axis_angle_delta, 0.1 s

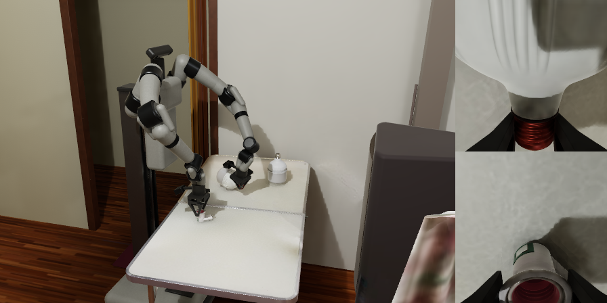R 248 -174 46, 0 0 -100, -1 100 0, 46. L 335 141 45, -14 40 -91, 44 84 31, 26. Camera 922 -1650 914, -32 88 -34, 94 35 0

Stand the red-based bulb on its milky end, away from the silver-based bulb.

right position: -0.1 -0.1 0.7; rotation: -0.50 0.87 -0.03 0.3; gripper: 0.0
left position: 0.0 0.1 0.3; rotation: 0.13 -0.15 -0.98 0.3; gripper: 0.0
